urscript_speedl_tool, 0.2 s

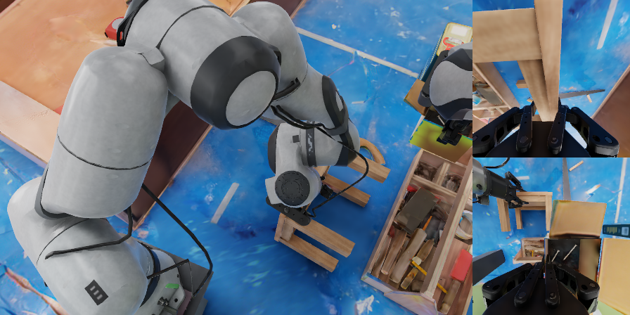R 388 712 393, 0 100 0, 55 0 84, 3. L 125 956 409, 22 88 42, -82 -7 57, 47. Camera 1184, -8 89 46, 100 9 0

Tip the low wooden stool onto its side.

speedl(in_tool([0.000, 0.000, 0.000, 0.00, 0.00, 0.00]), a=5) # right
rq_move(254) # right
speedl(in_tool([0.002, -0.002, -0.002, 0.00, -0.02, -0.01]), a=5) # left
rq_move(235) # left
